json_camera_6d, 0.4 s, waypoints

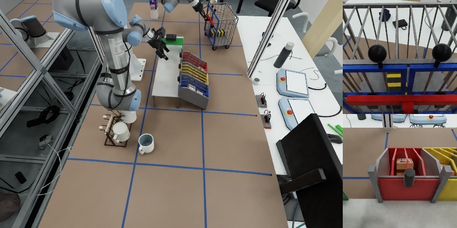R -22 -411 1237, 64 48 60, -8 82 -57, 88. L 299 -819 1505, 63 34 69, 17 81 -56, 17. Camera 1007, 0 -57 -82
{"right": {"position": [-0.022, -0.411, 1.237], "rotation": [0.762, -0.321, -0.562, -0.077, 0.818, -0.571], "gripper": 0.088}, "left": {"position": [0.299, -0.819, 1.505], "rotation": [0.756, -0.471, -0.455, 0.171, 0.813, -0.557], "gripper": 0.017}}

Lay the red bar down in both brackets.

{"right": {"position": [-0.022, -0.411, 1.237], "rotation": [0.763, -0.320, -0.561, -0.076, 0.818, -0.571], "gripper": 0.088}, "left": {"position": [0.307, -0.813, 1.515], "rotation": [0.754, -0.473, -0.455, 0.172, 0.812, -0.558], "gripper": 0.000}}
